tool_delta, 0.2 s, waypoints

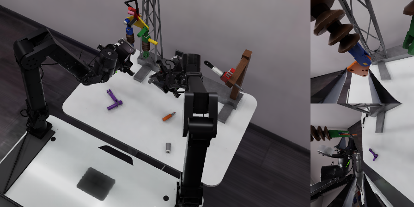R -6 1027 827, -73 51 45, 43 86 -27, 14. L -122 1054 990, 35 30 89, 76 47 -45, 49. Camera 1233, 0 82 57, 100 0 0

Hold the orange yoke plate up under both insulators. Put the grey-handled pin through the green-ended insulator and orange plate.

R500500500500500500486 L496508501491500478459
